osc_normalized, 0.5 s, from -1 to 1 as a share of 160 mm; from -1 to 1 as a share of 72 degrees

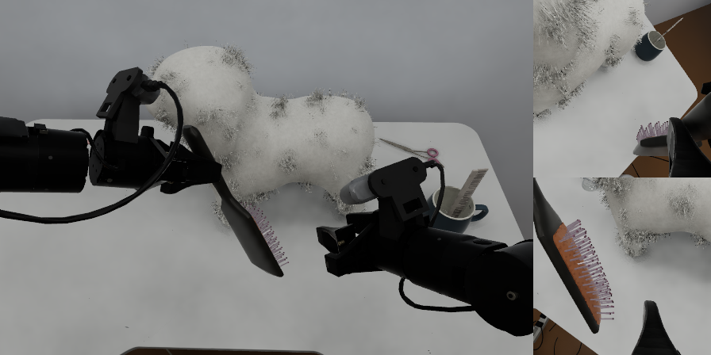R 250 -79 280, 59 51 -63, 51 -84 -20, 45. L 288 89 353, 34 -75 -57, -57 -64 51, 23. Camera -2 4 708, 62 2 -79, 2 -100 -1

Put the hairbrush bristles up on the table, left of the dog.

[-0.041, 0.529, 0.330, 0.077, -0.280, 0.148, 0.09, 0.000, 0.002, 0.000, 0.000, 0.000, 0.000, 1.00]
